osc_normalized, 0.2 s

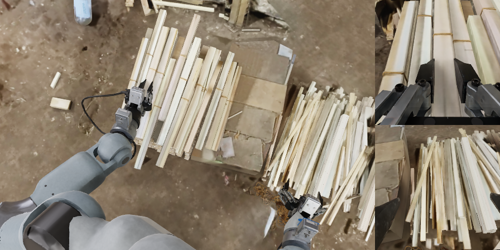R 431 -214 241, 83 12 -55, 15 -99 0, 101. L 442 405 285, 89 27 -37, 28 -96 -1, 21. Camera 125 41 1330, 24 16 -96, 55 -84 0

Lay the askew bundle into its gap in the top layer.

[0.000, 0.000, 0.000, 0.000, 0.000, 0.000, -1.00, 0.007, -0.002, -0.002, 0.000, 0.000, 0.000, 0.29]
